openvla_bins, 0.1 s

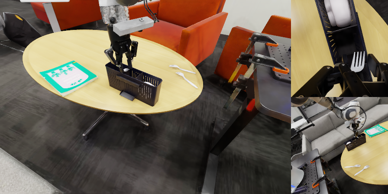R -79 -119 573, 9 79 60, -74 46 -49, 39. Camera 453, 3 -71 -70

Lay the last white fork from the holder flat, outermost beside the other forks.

128 129 129 130 126 129 115
